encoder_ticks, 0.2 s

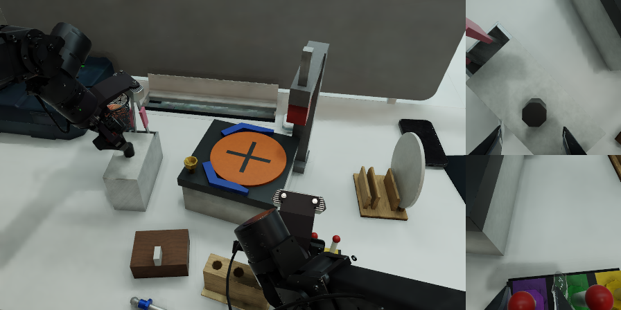R joints 49 90 47 -7 38 37, 325 -99 68, 77 -4 -64, -4 -100 1, 27. L joints -2 104 95 -57 15 34, 433 248 147, 33 -26 -91, -62 -79 0, 42. Camera -26 -71 606, 70 15 -70, 20 -98 0
2601,3078,2579,1963,2475,2470,27,2028,3237,3126,1399,2217,2437,42

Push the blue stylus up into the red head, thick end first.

2612,3063,2573,1950,2475,2480,28,2028,3237,3126,1399,2217,2437,43
